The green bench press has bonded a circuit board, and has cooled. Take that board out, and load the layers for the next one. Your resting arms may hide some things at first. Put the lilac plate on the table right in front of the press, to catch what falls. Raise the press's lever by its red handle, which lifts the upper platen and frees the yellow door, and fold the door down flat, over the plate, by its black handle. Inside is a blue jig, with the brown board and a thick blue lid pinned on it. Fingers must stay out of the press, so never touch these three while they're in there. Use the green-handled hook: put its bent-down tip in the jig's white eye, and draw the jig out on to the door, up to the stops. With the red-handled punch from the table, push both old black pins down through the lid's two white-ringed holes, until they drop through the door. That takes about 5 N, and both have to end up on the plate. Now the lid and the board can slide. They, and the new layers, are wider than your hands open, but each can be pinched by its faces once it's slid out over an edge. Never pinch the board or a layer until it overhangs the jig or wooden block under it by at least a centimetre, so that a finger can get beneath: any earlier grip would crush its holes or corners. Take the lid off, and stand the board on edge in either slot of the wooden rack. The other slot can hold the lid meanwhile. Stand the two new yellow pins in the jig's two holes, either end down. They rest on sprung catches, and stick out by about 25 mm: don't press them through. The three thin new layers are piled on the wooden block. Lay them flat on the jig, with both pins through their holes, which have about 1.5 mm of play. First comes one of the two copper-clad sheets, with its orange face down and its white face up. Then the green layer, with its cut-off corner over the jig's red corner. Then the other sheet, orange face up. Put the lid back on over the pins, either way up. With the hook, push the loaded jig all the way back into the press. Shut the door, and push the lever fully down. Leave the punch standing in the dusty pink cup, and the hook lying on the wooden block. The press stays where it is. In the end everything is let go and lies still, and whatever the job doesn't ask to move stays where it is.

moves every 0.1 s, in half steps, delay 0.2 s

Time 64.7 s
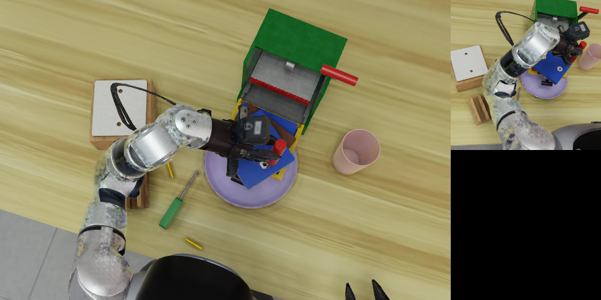C575 R557705249488541590401500486039e524688185 L523682300584554494502507600018e457679291

L518502484478500515490
L522502483476498516490
L529500485476494518490
L536502482474492518490
L546504486476488518490
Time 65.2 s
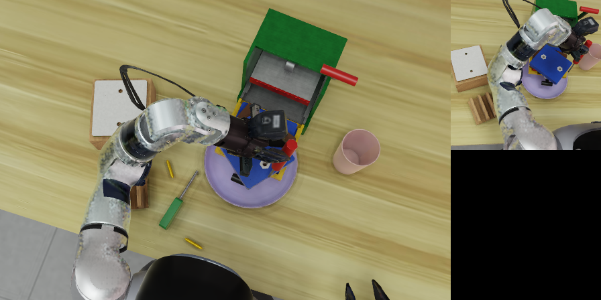C575 R557705249488541590401500486039e524688185 L526681299577563491497518598018e462671294

L554506492480484517490
L573508507492474507490
L592510520502464499490e555488483
L600512534517462486490e547504481
L600514546530462480490
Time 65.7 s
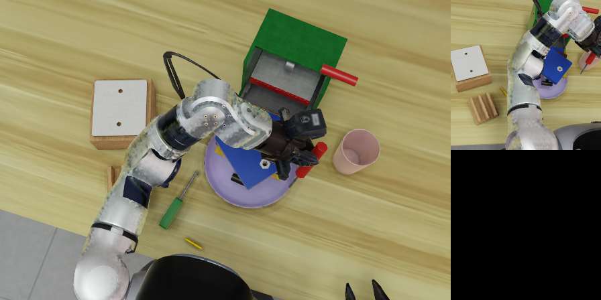C575 R557705249488541590401500486039e524688185 L539682298572569494482526595018e473665292

L594516553538468476490
L583514560542474474490
L574512557539484477490
L570510552536490482490
L544506534524494490490
